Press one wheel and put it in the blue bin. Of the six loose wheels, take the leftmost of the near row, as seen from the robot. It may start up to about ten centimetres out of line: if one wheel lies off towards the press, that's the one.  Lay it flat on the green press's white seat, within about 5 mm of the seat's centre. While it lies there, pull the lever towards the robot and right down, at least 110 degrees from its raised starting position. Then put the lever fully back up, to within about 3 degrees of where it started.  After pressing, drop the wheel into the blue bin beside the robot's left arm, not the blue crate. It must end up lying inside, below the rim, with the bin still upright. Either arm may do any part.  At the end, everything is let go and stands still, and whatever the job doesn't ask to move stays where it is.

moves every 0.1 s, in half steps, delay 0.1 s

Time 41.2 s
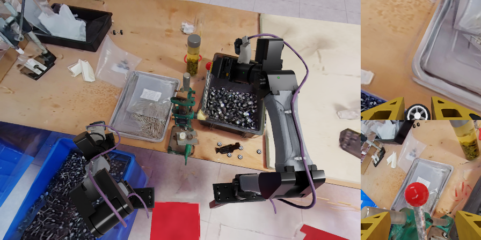C563 R529630368440551562578555530058 L408709335486563577597495522020

L369500433511484511500
L367502429511484513500
L369514429509486513500
L371526429509486515500
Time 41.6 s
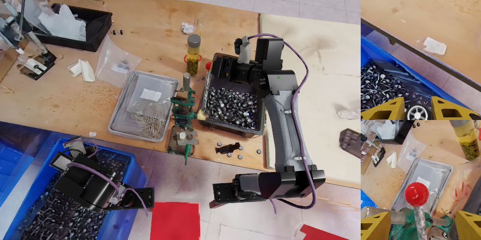C563 R529630368440551562578555530058 L387716320473564572591493540020

L383552436507490516500
L392572442507492518500
L409592456507496520500
L419602466508500522500
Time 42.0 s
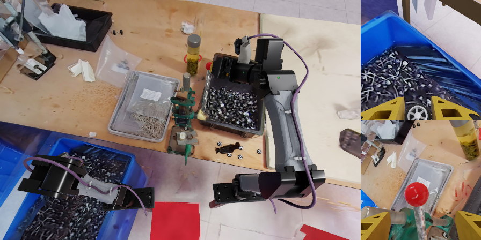C563 R529630368440551562578555530058 L374730308467565568586492550020

L436610478508504524500
L447616486508506524500
L457622489508508524500
L463626491508510522500
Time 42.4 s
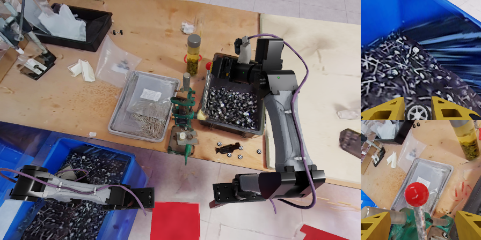C563 R529630368440551562578555530058 L368757303465565568585492551020

L467618490507510520500
L473608492507508518500
L482582495507508514500
L490562499507508510500
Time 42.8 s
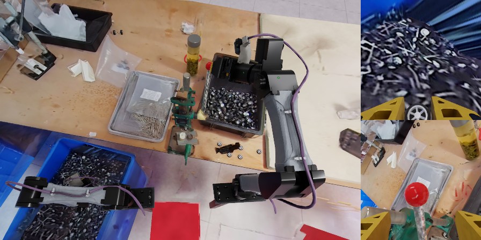C563 R529630369440551562578555530058 L364779300462562569587497550020

L494530500506508506500
L496510502506506504500
L502498504506506502527
L506498506508504499527
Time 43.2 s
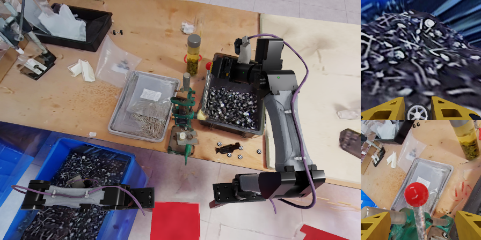C563 R529630369440551562578555530058 L363783300462561569587500549030

L506498506508504499516
L506500504508504499500
L506500504508504497500
L506502504506504498500
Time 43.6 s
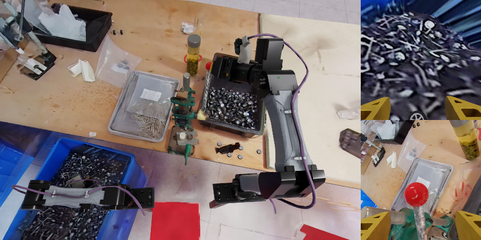C563 R529630369440551562578555530058 L363782300461560570588500548046

L512480495504502496500
L515458489499502492500
L520414474493502490500
L513374463487502489500
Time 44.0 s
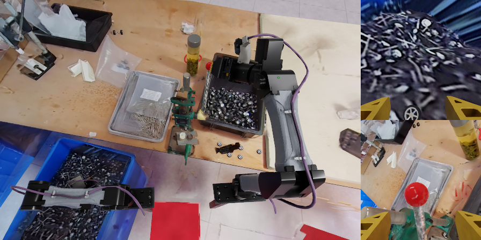C563 R529630369440551562578555530058 L367779299464563569588498548046

L501374462483502493500
L504402466485502491500
L523458480489502485500
L535496489495502480500
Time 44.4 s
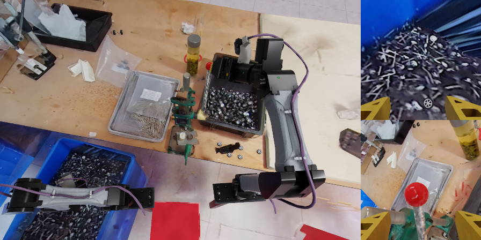C563 R529630369440551562578555530058 L362759294461565565588506548046

L534510494497502480500
L522506494499500486500
L512500495499500490500
L508498495499500492500
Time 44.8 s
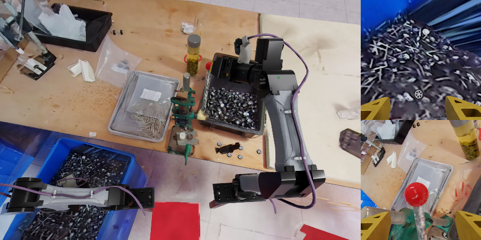C563 R529630369440551562578555530058 L366760294465569564588501547046

L508498495499498492500
L506496496502498494500
L506496496502498494500
L506496496502500494500
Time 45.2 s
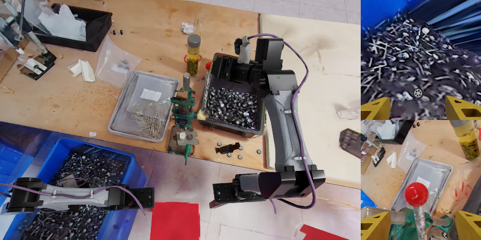C563 R529630369440551562578555530058 L367761294466569564588501547046

L506496496502500494500
L506496496502500494500
L506496498502498494500
L506496498502498494500
L504494498502500494500
L504494498502500494500
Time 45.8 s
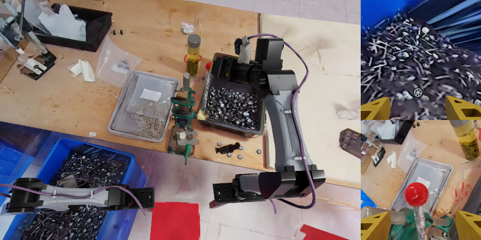C563 R529630369440551562578555530058 L367761293466569564588500547046

L504494498
L500492498
L498492498
L498492498
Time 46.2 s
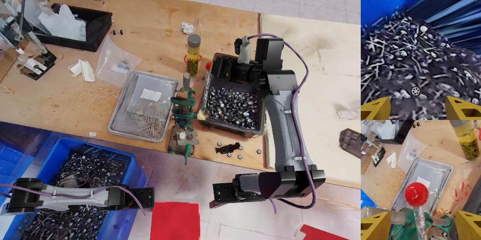C563 R529630369440551562578555530058 L368761293467570564588499547046

L498492498
L498492498
L498492498
L496492498
L494492500
L494494500
L496496502
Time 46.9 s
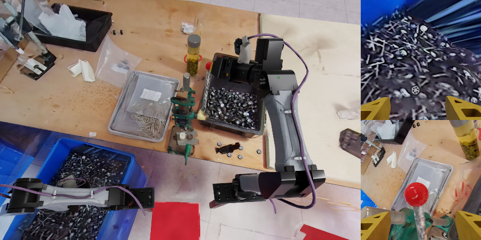C563 R529630369440551562578555530058 L368761293468570564588498547046

L494494502
L494494500
L494494500
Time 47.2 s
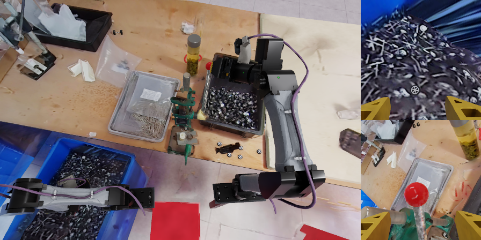C563 R529630369440551562578555530058 L368761293468570564588498547046

done
